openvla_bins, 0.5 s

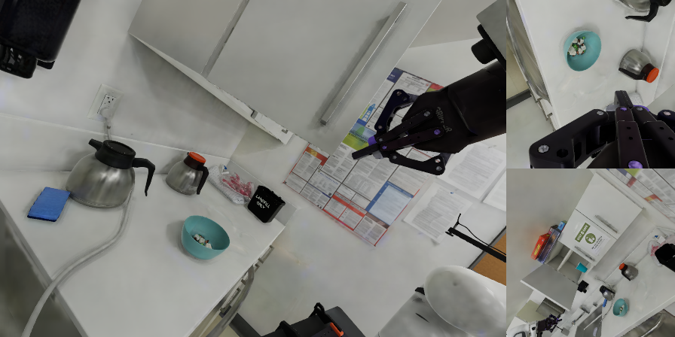R 170 -23 319, -68 36 64, -26 -93 25, 0. Camera 431, 53 -83 -15

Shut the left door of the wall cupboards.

115 121 129 128 128 128 0
